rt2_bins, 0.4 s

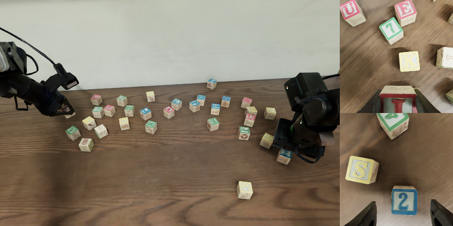R 330 -305 64, 38 -25 -89, -54 -84 1, 50. L 509 326 99, 41 -34 -85, -73 -68 -8, 29. Camera -1 43 491, 76 -5 -65, -8 -100 -1

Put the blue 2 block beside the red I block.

0 126 126 117 127 127 121 120 112 87 123 127 130 155 215
